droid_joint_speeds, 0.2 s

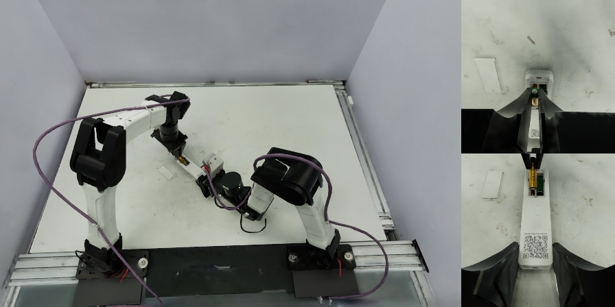R joints 55 119 33 72 9 2, 281 50 18, 68 69 -24, 71 -70 0, 36. L joints -25 118 90 -58 -12 -70, 365 143 47, 16 17 -97, 72 -69 0, 9. Camera -185 -26 867, 55 -2 -83, -4 -100 1

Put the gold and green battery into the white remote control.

[0.00, 0.00, 0.00, 0.00, 0.00, 0.00, 1.00, 0.01, 0.00, 0.00, -0.01, 0.00, 0.01, 1.00]
